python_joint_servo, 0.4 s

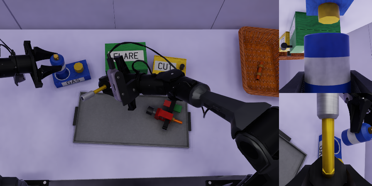R joints 36 104 -61 -87 -32 7, 310 68 182, 20 84 -51, 70 25 67, 34. L joints 18 114 -63 -73 64 -48, 408 240 145, 34 -83 -44, 93 37 4, 44. Camera -4 -6 855, 39 -4 -92, -1 -100 4
right.servo_j([0.626, 1.815, -1.061, -1.518, -0.561, 0.131])
right.gripper.move(0.034)
left.servo_j([0.322, 1.983, -1.097, -1.280, 1.122, -0.845])
left.gripper.move(0.044)

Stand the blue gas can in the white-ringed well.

right.servo_j([0.685, 1.765, -1.028, -1.537, -0.372, -0.089])
right.gripper.move(0.000)
left.servo_j([0.332, 2.112, -1.019, -1.506, 1.040, -0.651])
left.gripper.move(0.000)
